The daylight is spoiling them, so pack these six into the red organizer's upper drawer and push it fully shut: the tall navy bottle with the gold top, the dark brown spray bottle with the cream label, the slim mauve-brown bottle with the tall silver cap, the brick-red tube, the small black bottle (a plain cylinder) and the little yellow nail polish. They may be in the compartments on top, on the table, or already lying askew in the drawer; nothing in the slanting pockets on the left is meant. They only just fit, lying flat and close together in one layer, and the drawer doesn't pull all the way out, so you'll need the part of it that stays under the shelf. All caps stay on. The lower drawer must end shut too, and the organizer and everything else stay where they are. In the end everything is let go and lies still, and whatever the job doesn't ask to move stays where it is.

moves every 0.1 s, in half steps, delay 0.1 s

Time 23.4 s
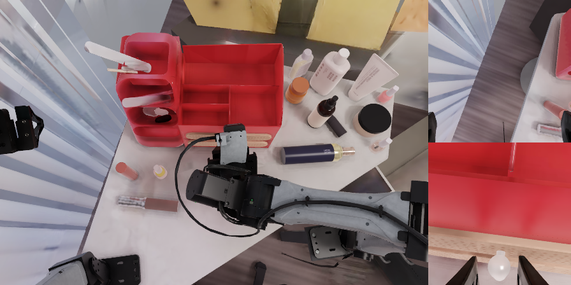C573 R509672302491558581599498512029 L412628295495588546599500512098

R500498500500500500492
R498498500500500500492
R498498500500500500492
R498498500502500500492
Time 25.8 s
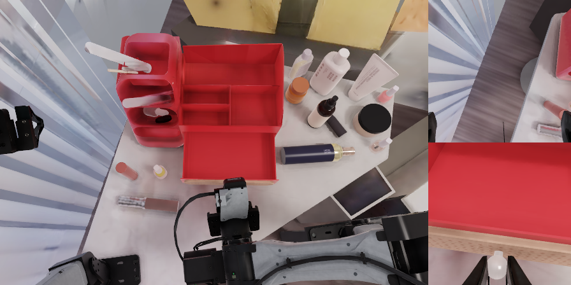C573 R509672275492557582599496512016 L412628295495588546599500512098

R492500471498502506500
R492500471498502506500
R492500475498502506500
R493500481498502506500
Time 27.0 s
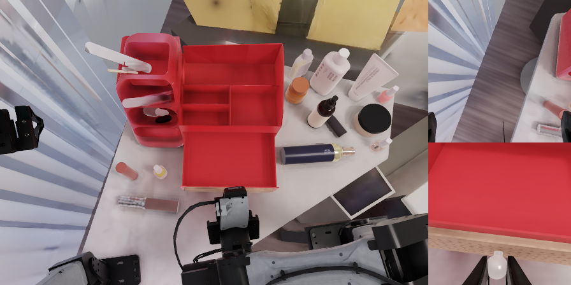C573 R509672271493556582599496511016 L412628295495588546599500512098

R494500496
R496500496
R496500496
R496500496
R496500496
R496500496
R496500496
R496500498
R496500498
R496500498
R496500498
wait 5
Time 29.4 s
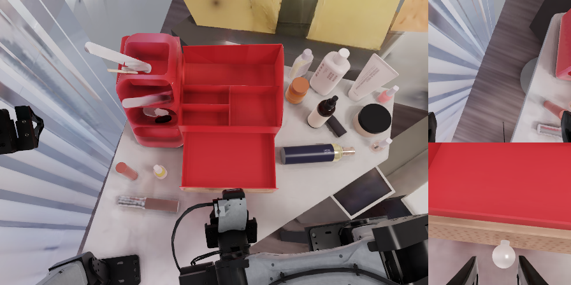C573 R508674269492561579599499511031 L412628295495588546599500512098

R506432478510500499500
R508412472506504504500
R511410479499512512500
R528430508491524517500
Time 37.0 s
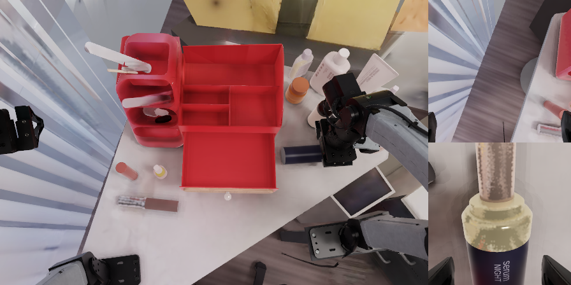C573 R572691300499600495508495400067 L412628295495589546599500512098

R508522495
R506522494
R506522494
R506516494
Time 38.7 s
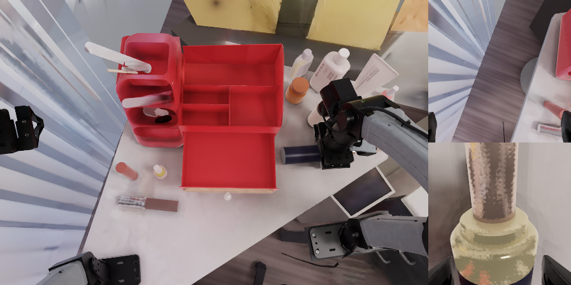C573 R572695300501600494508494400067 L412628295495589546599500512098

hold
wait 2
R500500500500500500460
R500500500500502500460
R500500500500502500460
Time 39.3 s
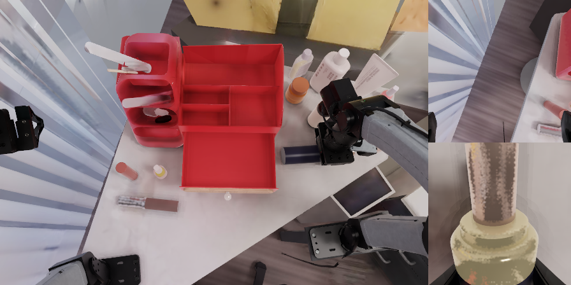C573 R573695300501600494508494400045 L412628295495589546599500512098

R500500500500500500460
R500500500500500500460
R500500500500500500460
R500460500
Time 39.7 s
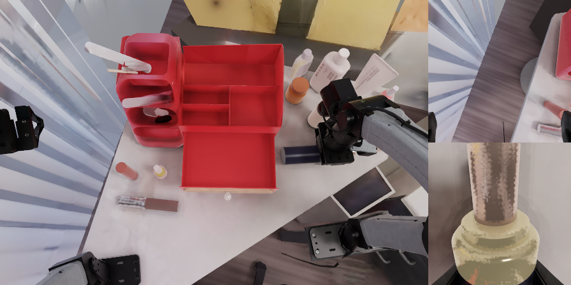C573 R573695300501600494508494400045 L412628295495589546599500512098

R500422500
R491386511506492500490
R482366533520484503490
R474382526524470504490
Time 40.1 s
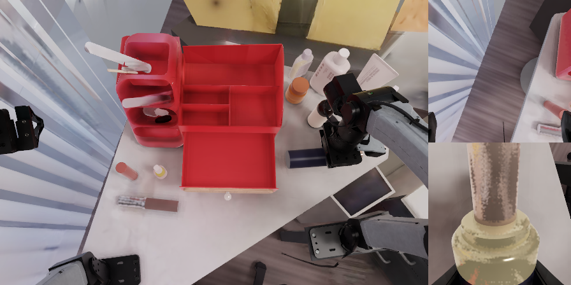C573 R574683297504599487509487401045 L412628295495589546599500512098

R469402516522458502490
R465416508518450499490
R468420506518446499490
R470424506518444499490
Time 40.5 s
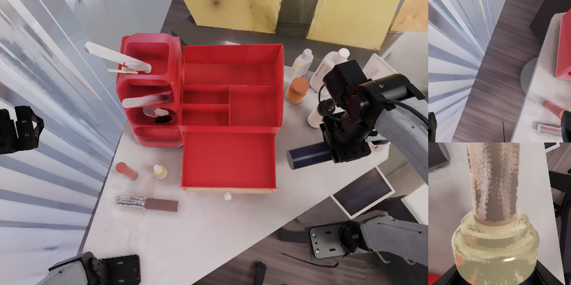C573 R570672296507599493531491405045 L412628295495589546599500512098

R470426504518444501490
R470428504518444501490
R468430502518444501490
R468434500518444503490
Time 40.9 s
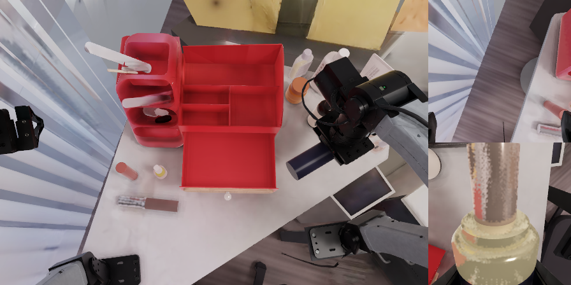C573 R566664295510599498556493418045 L412628295495589546599500512098

R468436500518444503490
R470440500518442503490
R468440500518442503490
R468442498516442503490
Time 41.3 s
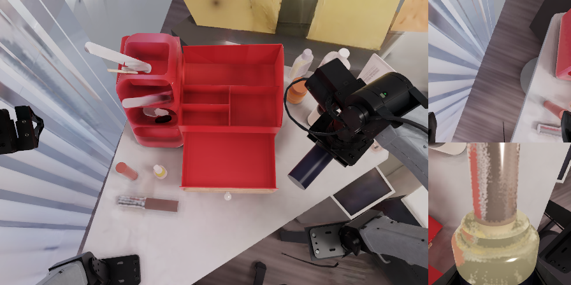C573 R562658295511599505577495436045 L412628295495589546599500512098

R468444498516442503490
R466446500516442505490
R466448498516442505490
R464448498516442505490
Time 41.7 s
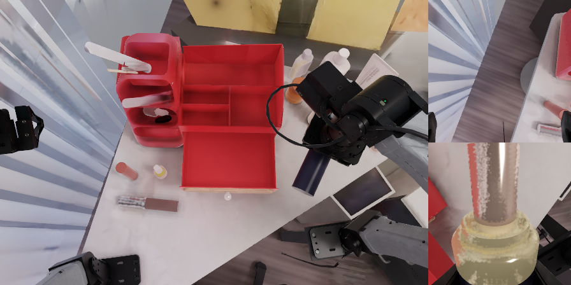C573 R557654294509599510592496461045 L412628295495589546599500512098

R464450496516442503490
R462452497516442503490
R462454497514442503490
R462456499514444503490
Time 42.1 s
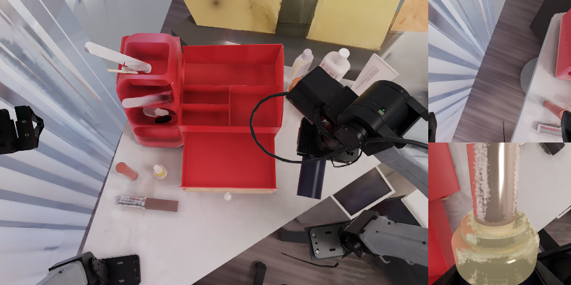C573 R552650293506599516599496488045 L412628295495589546599500512098

R460458499514442503490
R458464499512442503490
R456466499512442501490
R452468501512442501490
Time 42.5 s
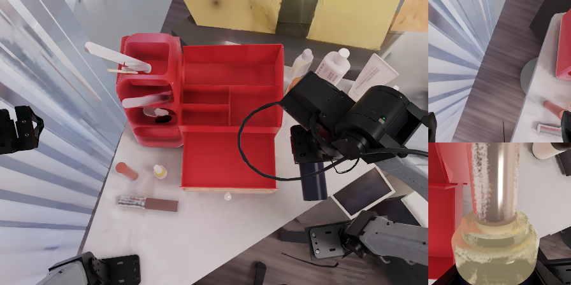C573 R547648292503598519599494516045 L412628295495589546599500512098

R448468502514442503490
R446468502514442503490
R446470502514442503490
R442472502514442501490
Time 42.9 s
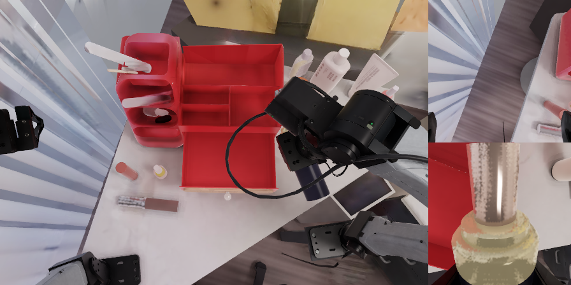C573 R540647292499597522590491543045 L412628295495589546599500512098

R442472502514442501490
R440474502514442501490
R440476502514442503490
R438478504514442501490
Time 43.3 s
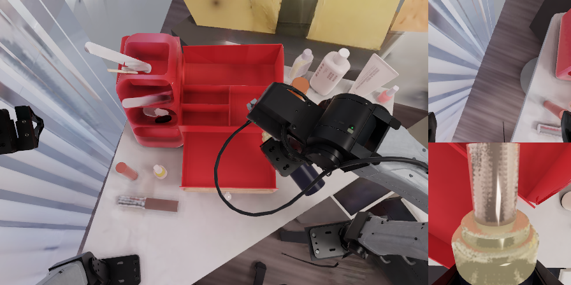C573 R532647292495597525574487566045 L412628295495589546599500512098

R436480502514442501490
R434482503514440501490
R434484503514440499490
R431488505514442499490
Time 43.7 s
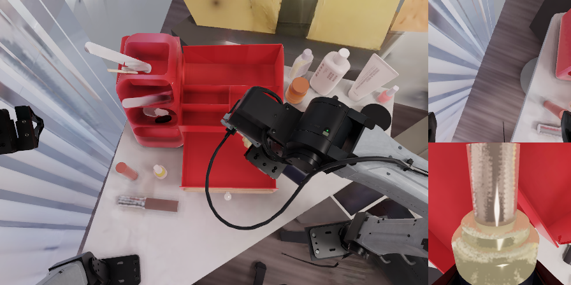C573 R524649292491596526552482583045 L412628295495589546599500512098

R429492505512442499490
R431498507512444497490
R435498508512448499490
R444492504510456501490
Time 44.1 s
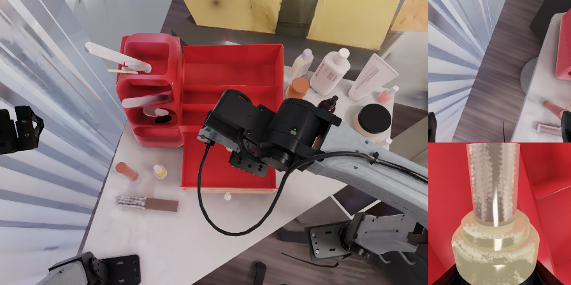C573 R515654294489596526527478594045 L412628295495589546599500512098

R452488505510464501490
R456486505508470503490
R460486505508476505490
R464484504508480507490
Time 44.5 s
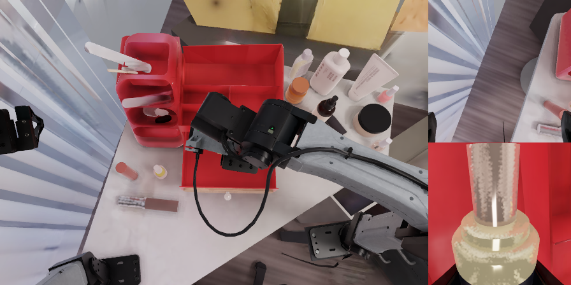C573 R511657295490596526512476596045 L412628295495589546599500512098

R466480504508482507490
R466482502506482506490
R466482504506484506490
R464480504506484506490
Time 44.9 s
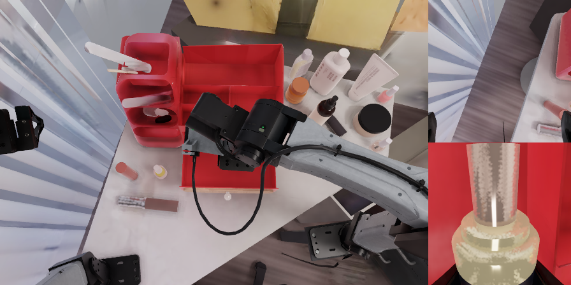C573 R509659296490596525505475597045 L412628295495589546599500512098

R468476500505488508490
R472472498505492510490
R474470498505494510490
R476470498505496510490
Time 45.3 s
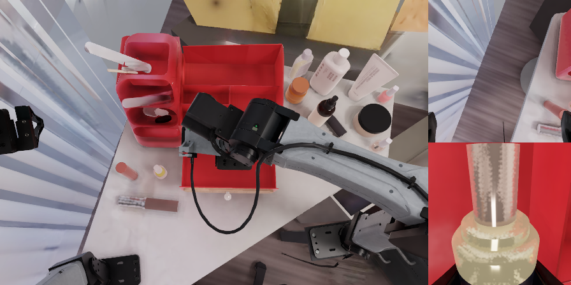C573 R508660296490596525502475597045 L412628295495589546599500512098

R476470498505496512490
R476470498505496512490
R476470498505496510490
R480472497505496510490
R478470496505496510490
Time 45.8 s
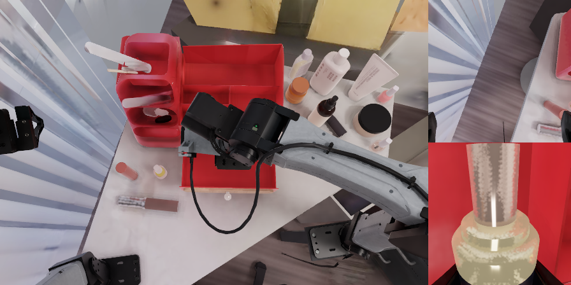C573 R508660296489596526501474597045 L412628295495589546599500512098

R480472497503496510490
R480472497503496510490
R480472497503496510490
R480472497503498510490
R480472497503498510490
R482474497503498510490
R484476497503498508490
R484476497503498508490
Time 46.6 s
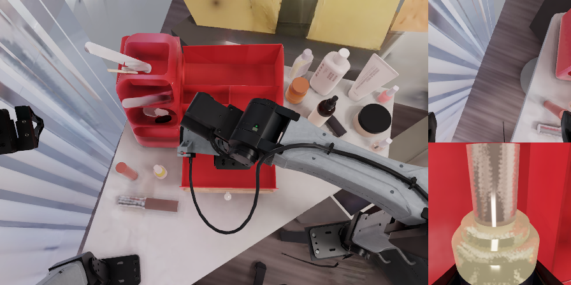C573 R507659296489596526501474597045 L412628295495589546599500512098

R484476497503498508490
R484478497503498508490
R484478497503498508490
R488482497502498506490
R490482499502500506490
R490484499502500506490
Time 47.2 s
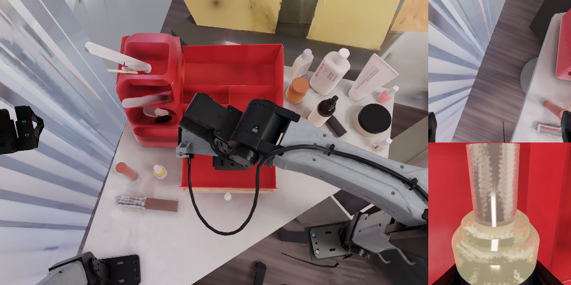C573 R506658296487596527501473596045 L412628295495589546599500512098

R492486499
R492488497
R492488499
R494488500
R492488497
R492488497
R492488497
R494488500
R494488500
R494488498
R494488498
R494488500
R494488500
R494488500
R494488498
R494488498
R496492498
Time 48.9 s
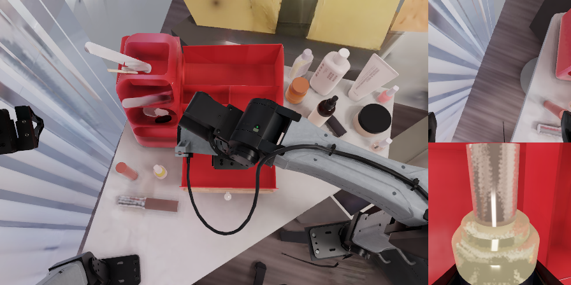C573 R505657296486595527501473596045 L412628295495589546599500512098

R496492498
R496492498
R496492498
R496494498
R496494498
R498494498
R498494498
R496494498
R496494498
R498494498
R498494498
R496494498
R498494498
R498494498
R498494498
R498494498
R494512496500500500490
R492528493500502496490
R494548494501502492490
R504566494499504486490
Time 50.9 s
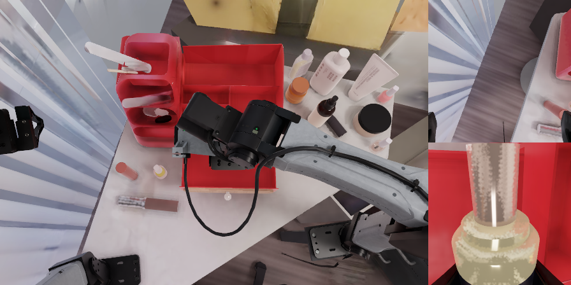C573 R503657296484594528501471596045 L412628295495589546599500512098

R512564497497506484490
R514558499497506484490
R512550501499506486490
R514550499499504486490
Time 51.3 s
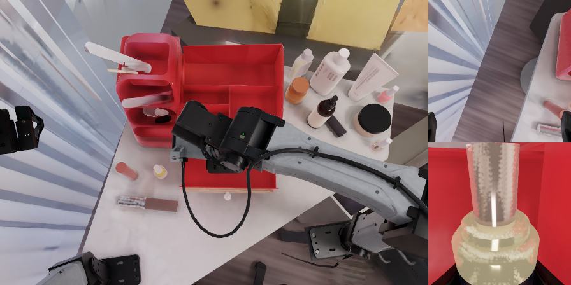C573 R503664296488595528501472596045 L412628295495589546599500512098

R514550499499504486490
R516546499499504484490
R518542501499506482490
R520542501499506480490
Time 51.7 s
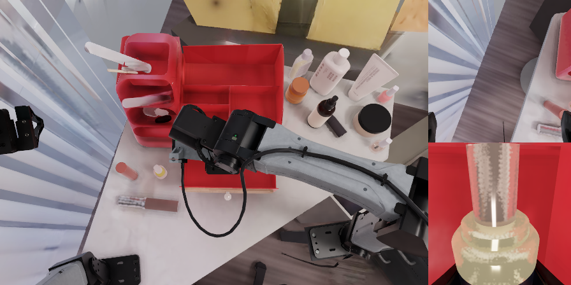C573 R503668296492596528501472596046 L412628295495589546599500512098

R522540502499506480490
R518534501499506482490
R514522501501504488490
R510514501501504492490
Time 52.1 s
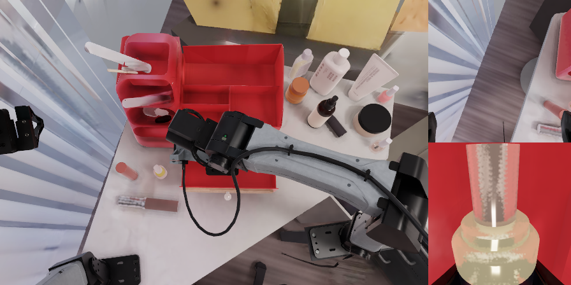C573 R505672296500596527501473596046 L412628295495589546599500512098

R508510501500502494490
R508510501
R508510501
R508510501
R508510501
R508510501
R506506500
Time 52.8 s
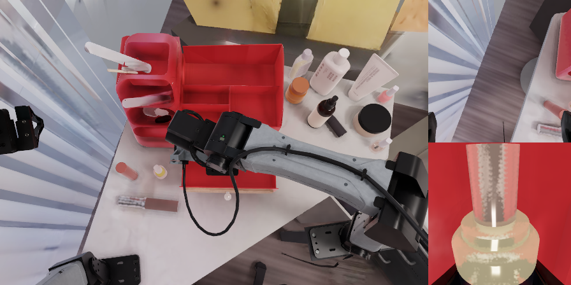C573 R505672296501596527501473596046 L412628295495589546599500512098

R504504500
R504504500
R504504500
R504504500
R504504498
R504504498
R504504498
R504504498
R504504498
R504504498
R504504498
R502504498
R504504498
R504504498
R504504498
R504504498
R504504498
R502504498
R504504498500500498514
R502504500500500498509
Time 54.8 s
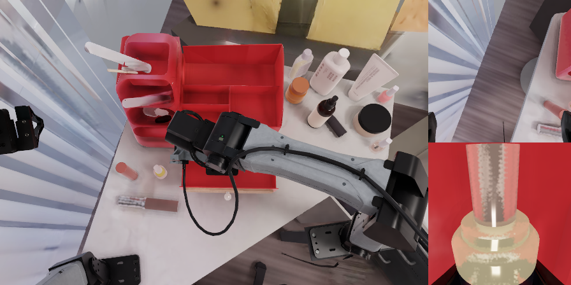C573 R505672296501596528501472596046 L412628295495589546599500512098

R502504498500500498507
R502504498
R502504496
R500504496
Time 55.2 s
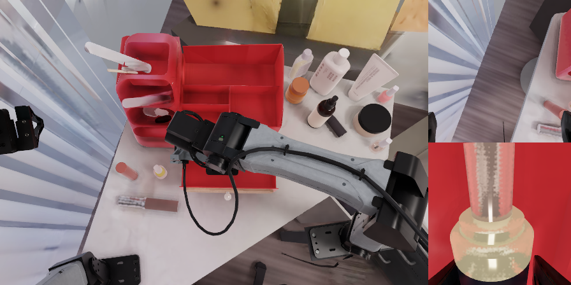C573 R505672297502596529501471596054 L412628295495589546599500512098

R500504496
R501470486
R500438476
R487404479497502514500
R481390485496506528500
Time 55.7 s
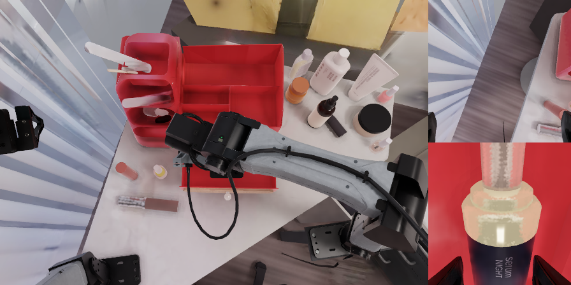C573 R507666294506596527499473596054 L412628295495589546599500512098

R491396491489512539500
R496402496485514549500
R502408500482516555500
R504414502480516557500
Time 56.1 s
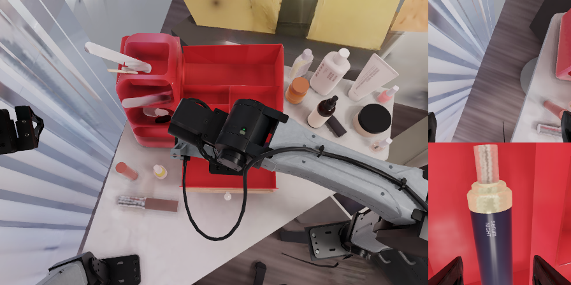C573 R508653294492597524510477597054 L412628295495589546599500512098

R500420502478514559500
R500430500476512556500
R502440500476508554500
R502446500476506554500
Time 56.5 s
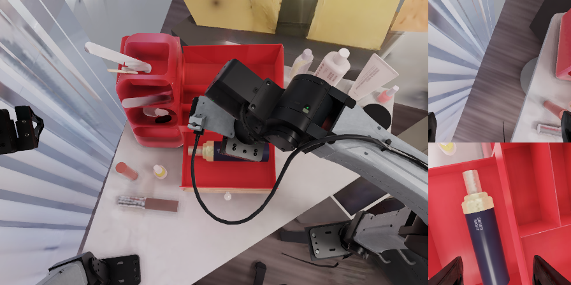C573 R509641298467592520524488596054 L412628295495589546599500512098

R504448504476506554500
R506448506476506556500
R507450511478504557500
R509450513480502557500
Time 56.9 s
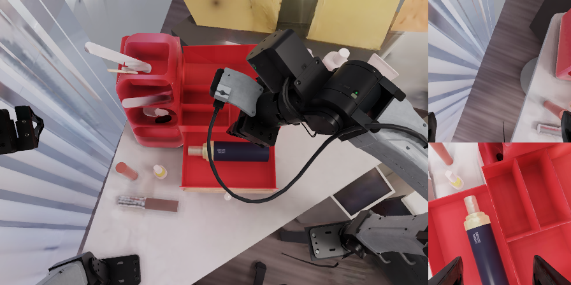C573 R511634303445582517533502594054 L412628295495589546599500512098

R513454517484500557500
R517456521486498559500
R528464526488498559500
R536470529490496559500
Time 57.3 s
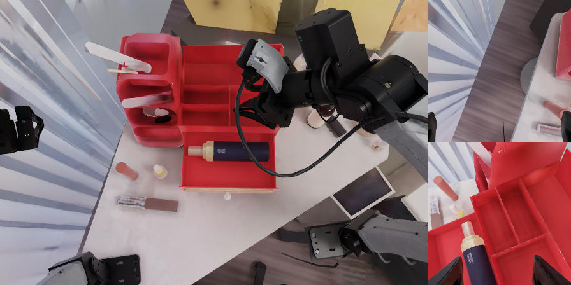C573 R515629312426564520537514592054 L412628295495589546599500512098

R544480527492496556500
R550486526494494552500
R543488513495492544500
R548496507499492538500
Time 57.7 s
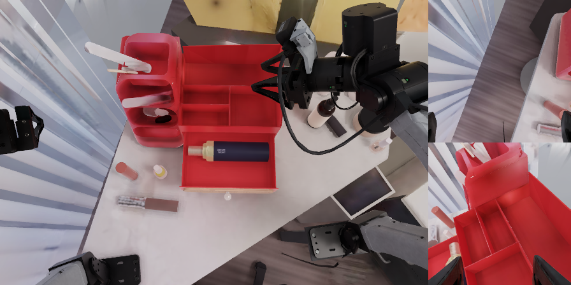C573 R524629323414544525538523590054 L412628295495589546599500512098

R554502506504492536500
R566508509506494534500
R546504497502492528500
R545508491504492524500
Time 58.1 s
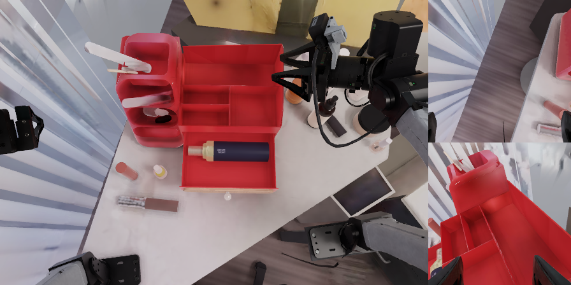C573 R534633328409530529537525589054 L412628295495589546599500512098

R551516491508494523500
R567526495508498523500
R549518489505496518500
R547522483505496516500
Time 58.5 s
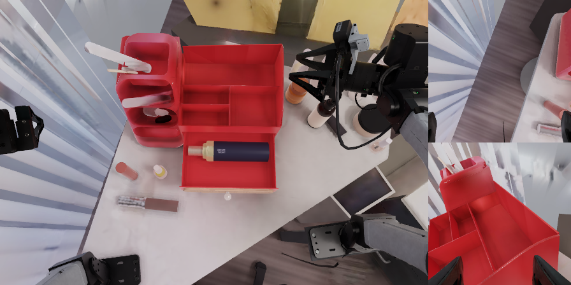C573 R544637331408521534538524589054 L412628295495589546599500512098

R553528482509498517500
R567542483509502517500
R548532479503498514500
R544538473501498510500
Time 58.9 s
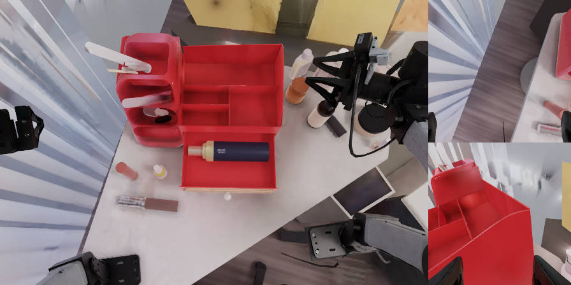C573 R553643331409513540542519589054 L412628295495589546599500512098

R548544471507502509500
R560552470513506509500
R544542473507502509500
R541546465502504506500
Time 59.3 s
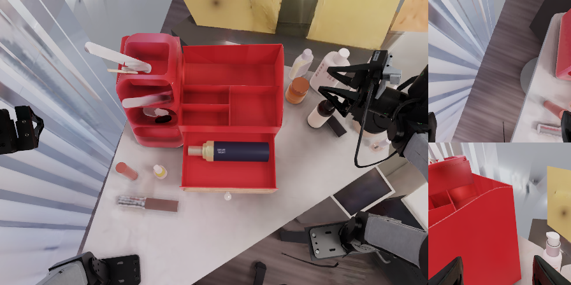C573 R562650329412508547548513587054 L412628295495589546599500512098

R541546461506506504500
R545548459512510501500
R537542462510508501500
R528536466506506500500
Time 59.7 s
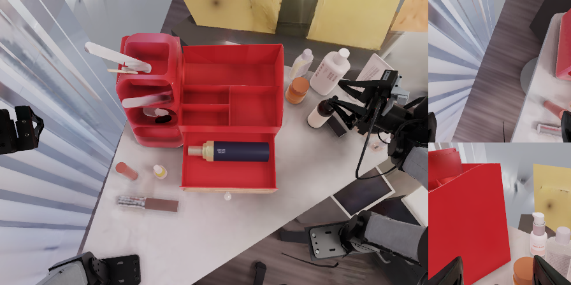C573 R570657325417506555555510583054 L412628295495589546599500512098

R522528467508506499500
R516522469510504499500
R512520471508504499500
R510520475504502500500
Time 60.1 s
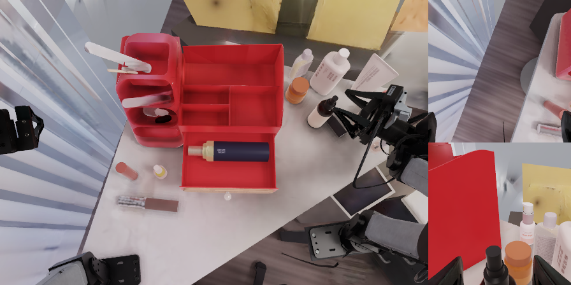C573 R574661322420505560561504579054 L412628295495589546599500512098

R508516476504502500500
R507514478504502500500
R507514478502502500500
R507514478502502502500
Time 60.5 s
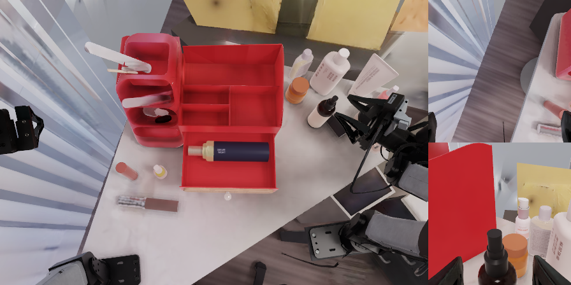C573 R575663320423505564564503577054 L412628295495589546599500512098

R505510482
R501508484
R497506486496496504500
R497502486
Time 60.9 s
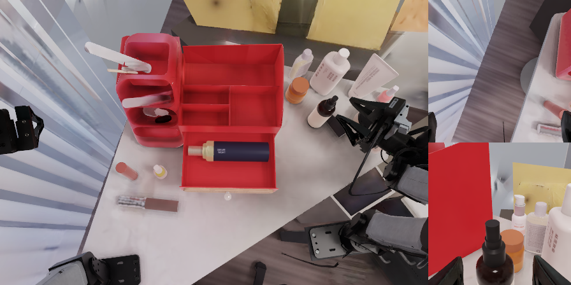C573 R576664320424505565565503576054 L412628295495589546599500512098

R497498486
R497492488508494497500
R499492488508496499500
R499492488506496498500
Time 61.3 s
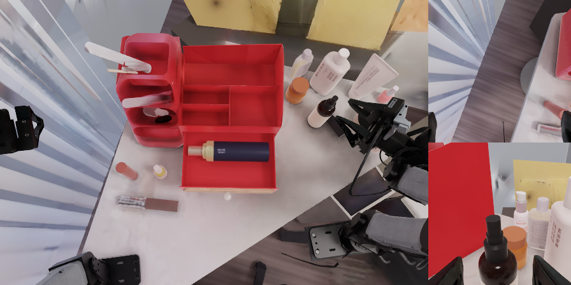C573 R576664319424505565565502576054 L412628295495589546599500512098

R497498488
R497500488
R497496488504494498500
R497496488504494498500
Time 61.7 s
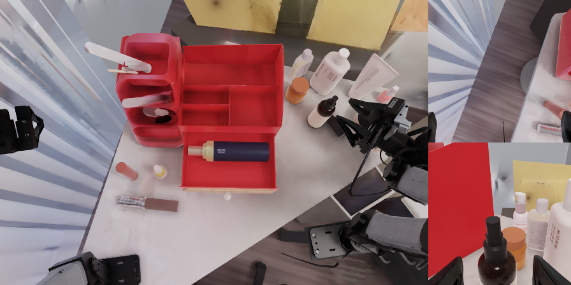C573 R576665319424505565565506576054 L412628295495589546599500512098

R499490490510494497500
R499486492512496497500
R499492490506496500500
R497504488496494506500
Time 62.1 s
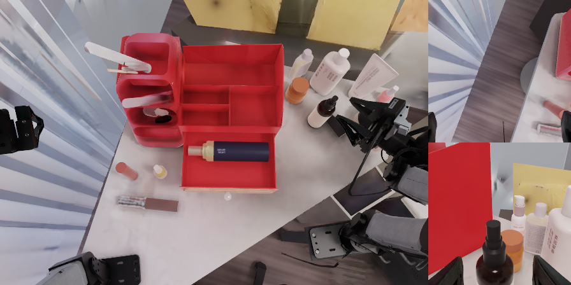C573 R576663320424504565565499576054 L412628295495589546599500512098

R497504486496494504500
R497504486498494502500
R499494490506496498500
R499488490510496497500
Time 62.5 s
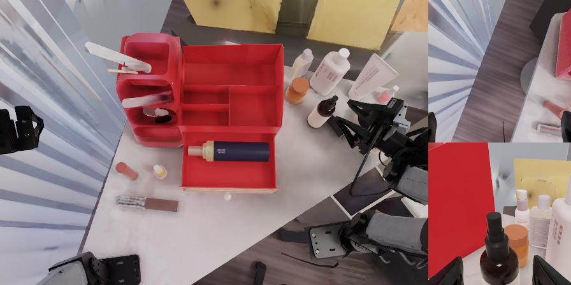C573 R576665319424505565565504576054 L412628295495589546599500512098

R499492490506496498500
R497498488
R497498488
R497496488
